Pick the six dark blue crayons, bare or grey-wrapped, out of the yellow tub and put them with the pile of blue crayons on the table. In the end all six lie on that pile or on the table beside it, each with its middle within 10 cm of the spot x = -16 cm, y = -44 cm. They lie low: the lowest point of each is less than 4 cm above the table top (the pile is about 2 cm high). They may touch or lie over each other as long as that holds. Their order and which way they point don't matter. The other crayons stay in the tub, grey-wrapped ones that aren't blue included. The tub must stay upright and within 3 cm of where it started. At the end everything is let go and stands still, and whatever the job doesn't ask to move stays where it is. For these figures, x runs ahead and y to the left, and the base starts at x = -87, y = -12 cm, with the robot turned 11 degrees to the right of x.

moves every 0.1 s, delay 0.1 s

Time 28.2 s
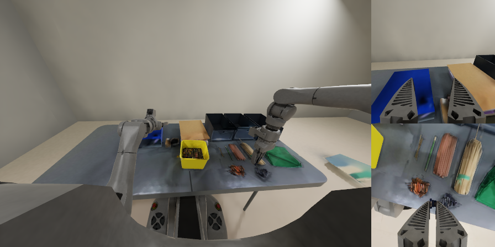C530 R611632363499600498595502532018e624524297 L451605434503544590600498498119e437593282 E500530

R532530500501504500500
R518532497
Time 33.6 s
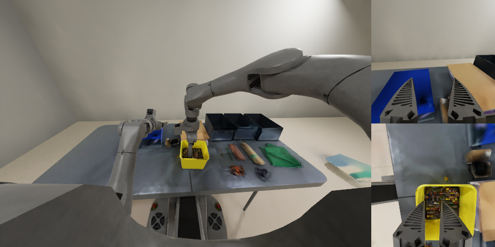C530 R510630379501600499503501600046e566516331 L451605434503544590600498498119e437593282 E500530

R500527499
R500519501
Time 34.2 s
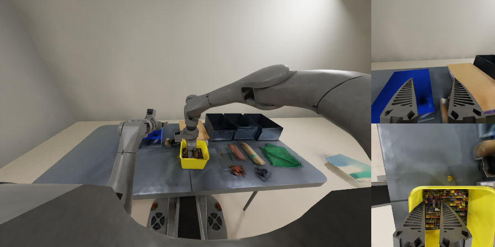C530 R510641379501600499503501600046e564524331 L451605434503544590600498498119e437593282 E500530

R500501502
R500501502
hold
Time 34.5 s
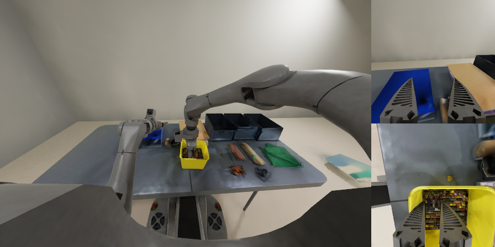C530 R510641379501600499503501600046e564524331 L451605434503544590600498498119e437593282 E500530

hold
hold
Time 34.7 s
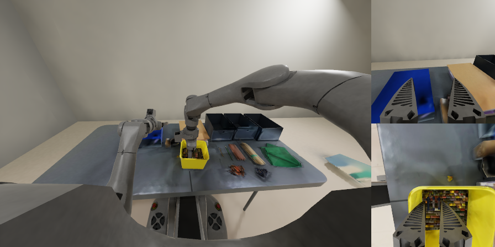C530 R510641379501600499503501600046e564524331 L451605434503544590600498498119e437593282 E500530

R500500501500500500494
R500500500500500500494
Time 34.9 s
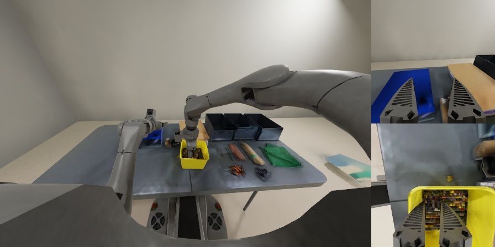C530 R510641379501600499503501600045e564524331 L451605434503544590600498498119e437593282 E500530

R500500499500500500488
R500500499500500500488
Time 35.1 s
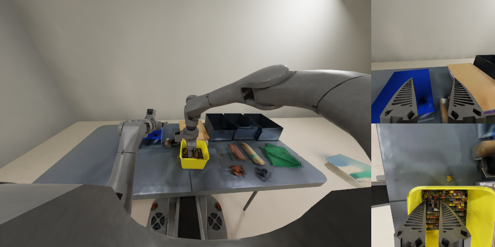C530 R510641379501600499503501600037e564524331 L451605434503544590600498498119e437593282 E500530

R500500500500500500488
R500500500500500500488
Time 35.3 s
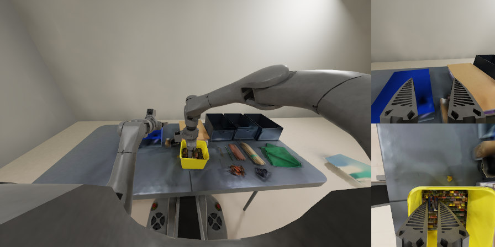C530 R510641379501600499502501600027e564524331 L451605434503544590600498498119e437593282 E500530

R500500500500500500488
R500500500500500500489
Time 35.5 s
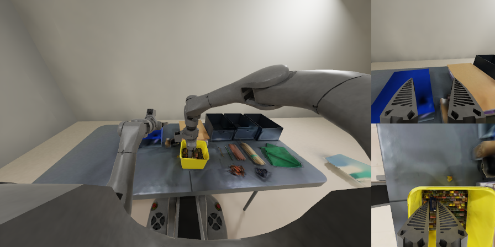C530 R510641379501600499502501600019e564524331 L451605434503544590600498498119e437593282 E500530

R500500500500500500490
R500500500500500500494
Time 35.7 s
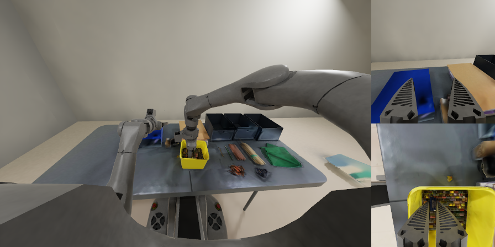C530 R510641379501600499502501600018e564524331 L451605434503544590600498498119e437593282 E500530

R500500500500500500494
R500490501500500500494
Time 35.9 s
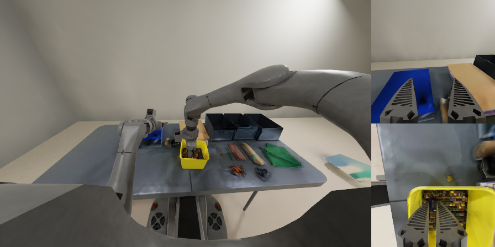C530 R510641379501600499502501600018e564524331 L451605434503544590600498498119e437593282 E500530

R500481502500500500504
R500476503
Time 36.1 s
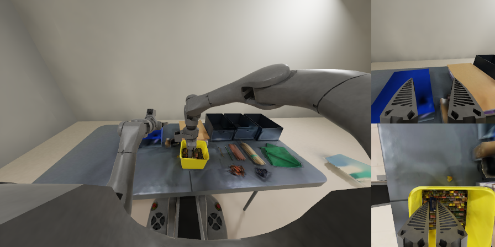C530 R510639379501600499502501600018e564523331 L451605434503544590600498498119e437593282 E500530

R500477503
R500485502
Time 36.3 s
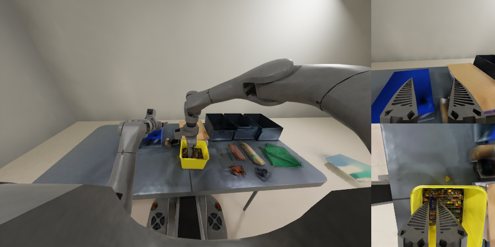C530 R510635380501600499502501600018e565520331 L451605434503544590600498498119e437593282 E500530

R500493501
R500497499
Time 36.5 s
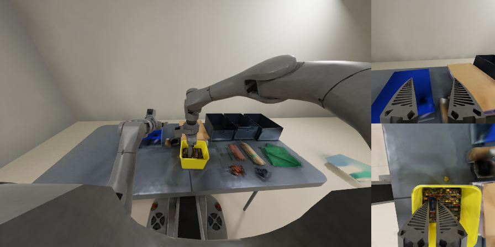C530 R510633380501600500502500600018e565518331 L451605434503544590600498498119e437593282 E500530

R500498499
R500498499
hold
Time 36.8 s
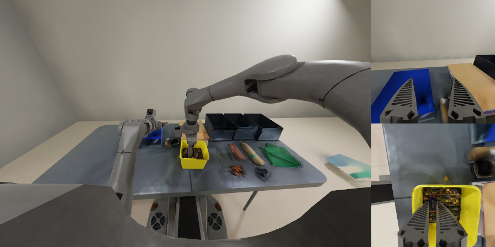C530 R510633380501600500502500600018e565518331 L451605434503544590600498498119e437593282 E500530

hold
hold
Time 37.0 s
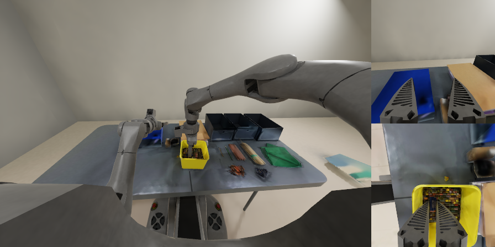C530 R510633380501600499502501600018e565518331 L451605434503544590600498498119e437593282 E500530

hold
R502490499
R505480499
R516469500500502500500
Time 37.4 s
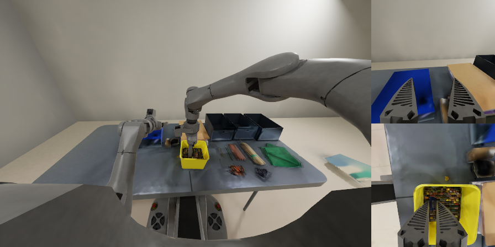C530 R511630379501600499502501600018e566516331 L451605434503544590600498498119e437593282 E500530

R526464499500504500500
R542472499501509500500
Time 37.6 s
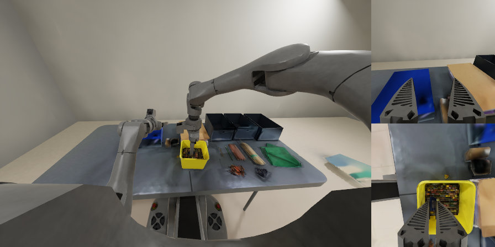C530 R514624379501600498504502600018e570512331 L451605434503544590600498498119e437593282 E500530

R555484498501514500500
R564495497501518500500
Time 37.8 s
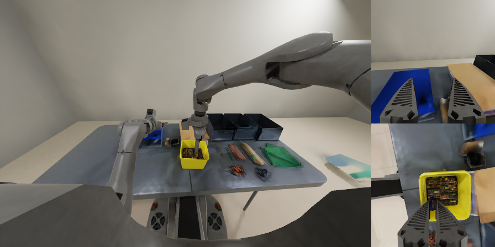C530 R523619377501600498511502599018e577508329 L451605434503544590600498498119e437593282 E500530

R567501496501521500500
R569504495500523500500
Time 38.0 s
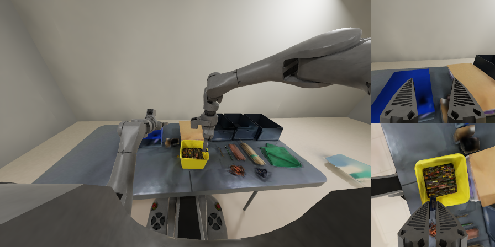C530 R536619376500600499524501597018e587507326 L451605434503544590600498498119e437593282 E500530

R568504495500524500500
R568504495500525500500
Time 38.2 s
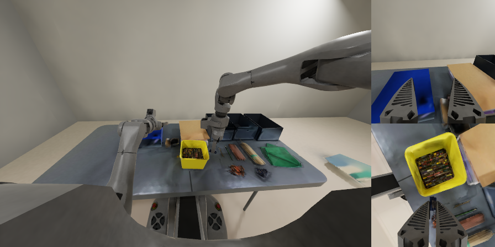C530 R549619375500600499540501592018e597508322 L451605434503544590600498498119e437593282 E500530

R568505494500526500500
R568508493500526499500
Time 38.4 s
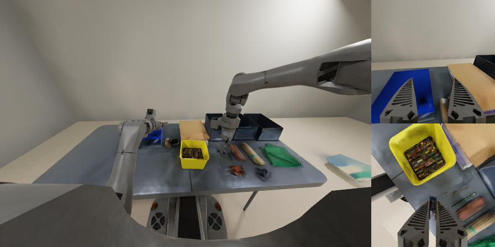C530 R562620373499600499556501583018e604510317 L451605434503544590600498498119e437593282 E500530

R569510493500526499500
R568513492500525500500e527506473
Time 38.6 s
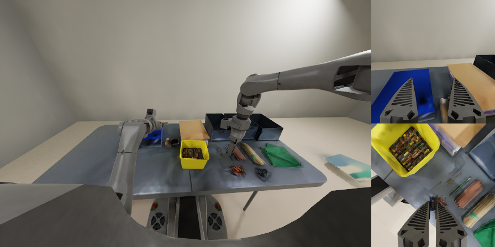C530 R575621372500600499570501571018e611513312 L451605434503544590600498498119e437593282 E500530

R568515492500525500500e524504474
R565512500502523500500
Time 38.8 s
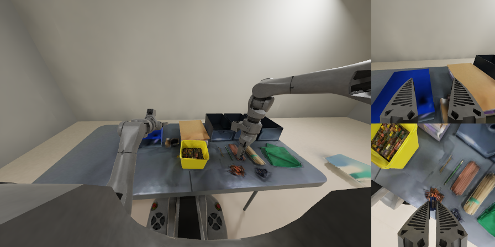C530 R589624368499600497582502558018e616515307 L451605434503544590600498498119e437593282 E500530

R565515499502521500500
R566518495501519500500
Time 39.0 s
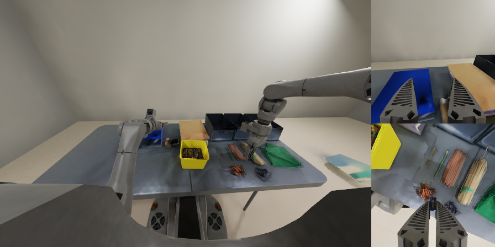C530 R602626368499600499590502544018e620516303 L451605434503544590600498498119e437593282 E500530

R567520493500517499500
R557526494500510499500
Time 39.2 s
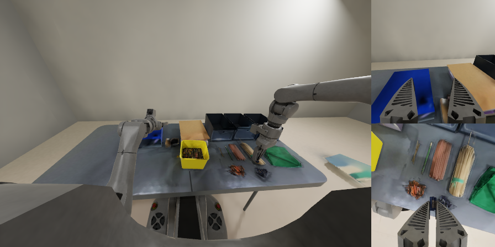C530 R615630367499600499595501532018e623518299 L451605434503544590600498498119e437593282 E500530

R549533495500503500500
R530533495
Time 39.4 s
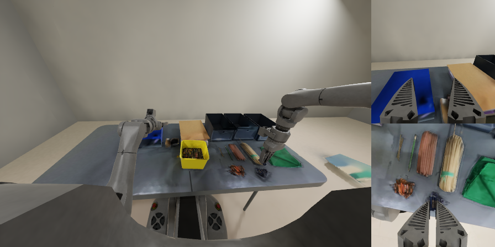C530 R626635366499600499596501527018e624521297 L451605434503544590600498498119e437593282 E500530

R517530497
R508522498e497505504
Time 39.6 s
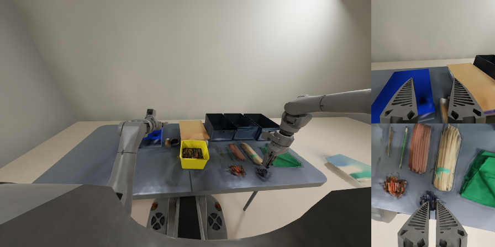C530 R630640365498600500596502526018e624523297 L451605434503544590600498498119e437593282 E500530

R505516498
R501508504
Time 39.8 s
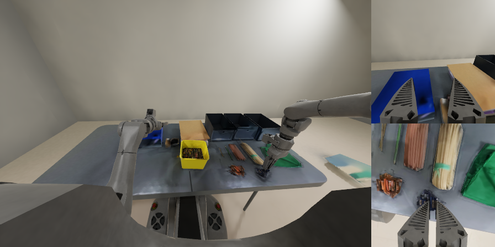C530 R632645364498600499596502526018e624524297 L451605434503544590600498498119e437593282 E500530

R502508502
R502506501
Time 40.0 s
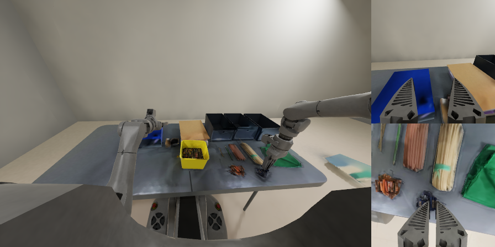C530 R632646365498600499596502527018e623525298 L451605434503544590600498498119e437593282 E500530

R502504501
R501502501
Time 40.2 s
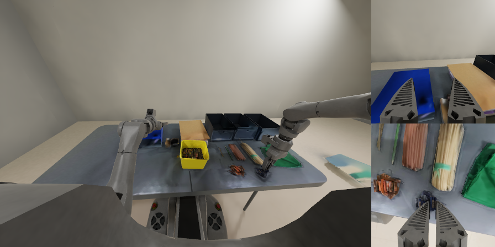C530 R632647364498600499596502527018e623525298 L451605434503544590600498498119e437593282 E500530

R501502501
R501502501
R501502502
hold
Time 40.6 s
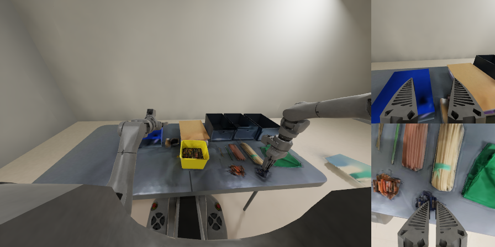C530 R632647365499600499596502527018e623525298 L451605434503544590600498498119e437593282 E500530

hold
hold
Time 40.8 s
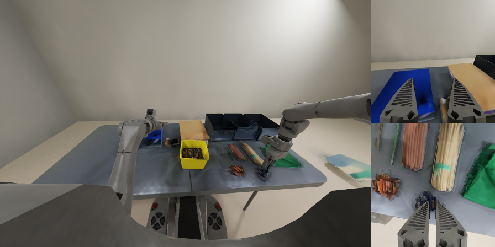C530 R632647365499600499596501527018e623525298 L451605434503544590600498498119e437593282 E500530

hold
R500500500500500499514
R500500500500500500508
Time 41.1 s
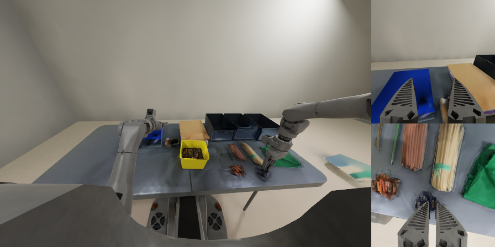C530 R632647365499600499596501527020e623525298 L451605434503544590600498498119e437593282 E500530

hold
hold
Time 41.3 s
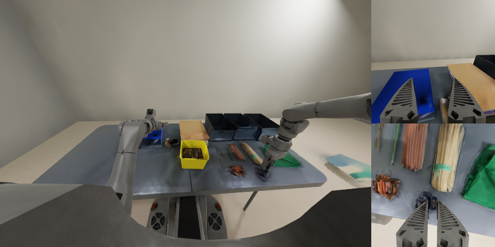C530 R632647365499600499596501527027e623525298 L451605434503544590600498498119e437593282 E500530

hold
hold
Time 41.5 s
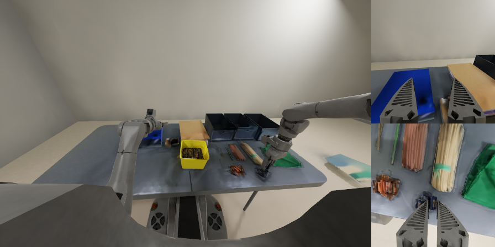C530 R632647365499600499596501527026e623525298 L451605434503544590600498498119e437593282 E500530

R501492499
R501484499
R500472498500501500514
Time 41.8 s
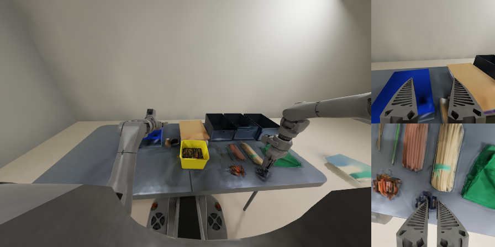C530 R632646365499600499596501527026e623524298 L451605434503544590600498498119e437593282 E500530

R500464496500501500514
R501462495500500500521
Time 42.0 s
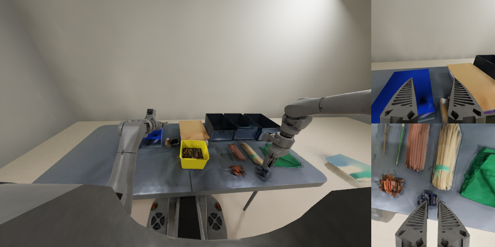C530 R632640364499600499596501527035e624522296 L451605434503544590600498498119e437593282 E500530

R501463494501500500515
R500471494501501500514
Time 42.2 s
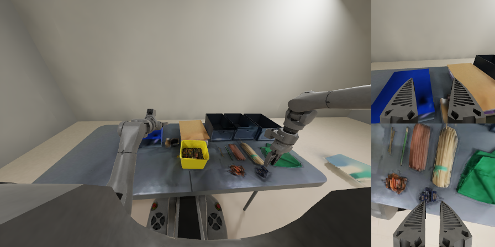C530 R632633363499600499596501527049e625519294 L451605434503544590600498498119e437593282 E500530

R501479495500501500508
R502489497e501490497
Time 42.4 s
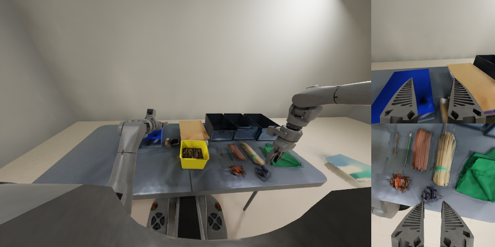C530 R632628362499600499596501527057e626517292 L451605434503544590600498498119e437593282 E500530

R500495499e500492498
R497495505
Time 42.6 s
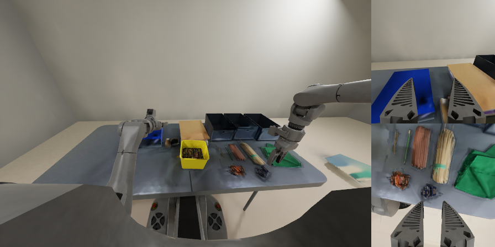C530 R633627360500600498596501527059e627515292 L451605434503544590600498498119e437593282 E500530

R498497503
hold
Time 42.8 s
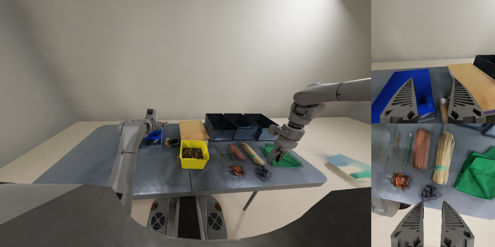C530 R632626361500600498596501527059e626515292 L451605434503544590600498498119e437593282 E500530

hold
hold
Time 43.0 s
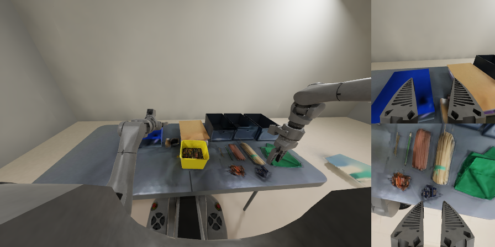C530 R632626361499600499596501527059e626515292 L451605434503544590600498498119e437593282 E500530

hold
hold
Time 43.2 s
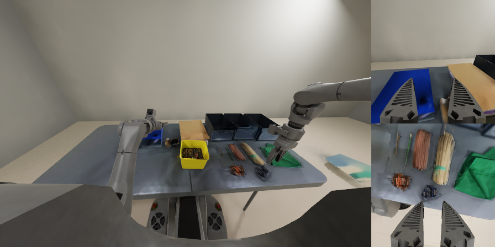C530 R632626361499600499596501527059e626514292 L451605434503544590600498498119e437593282 E500530

hold
hold
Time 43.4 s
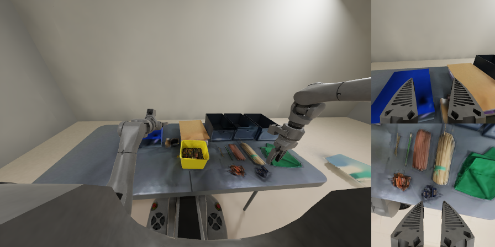C530 R632626361499600499596501527059e626514292 L451605434503544590600498498119e437593282 E500530

hold
hold
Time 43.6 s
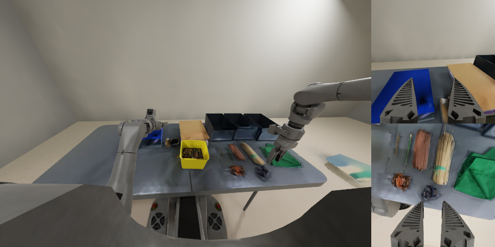C530 R632626361499600499596501527059e626514292 L451605434503544590600498498119e437593282 E500530

hold
hold
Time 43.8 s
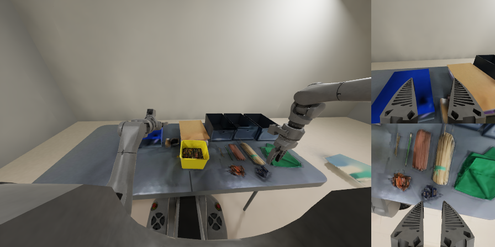C530 R632626361499600499596501527059e626514292 L451605434503544590600498498119e437593282 E500530

hold
hold
